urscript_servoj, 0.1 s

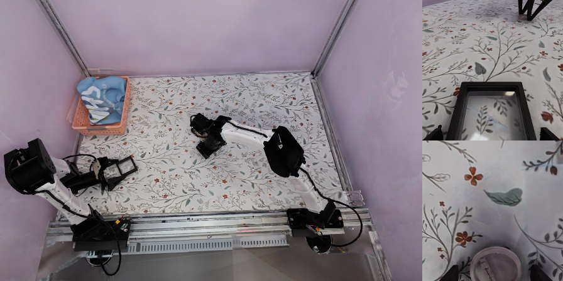R joints 53 137 109 -51 2 10, 322 -6 14, 18 15 -97, 66 -75 0, 62. L joints 33 111 32 -25 71 104, 245 366 20, 45 -85 -29, -88 -47 0, 83. Camera -180 9 995, 49 -3 -87, -5 -100 0
servoj([0.9333, 2.3913, 1.9105, -0.8867, 0.0304, 0.1721]) # right
rq_move(89) # right
servoj([0.5743, 1.9425, 0.5580, -0.4305, 1.2468, 1.8133]) # left
rq_move(30) # left

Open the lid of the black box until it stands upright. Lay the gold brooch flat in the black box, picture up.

servoj([0.5772, 1.9435, 0.5607, -0.4527, 1.2781, 1.8188]) # left
rq_move(27) # left
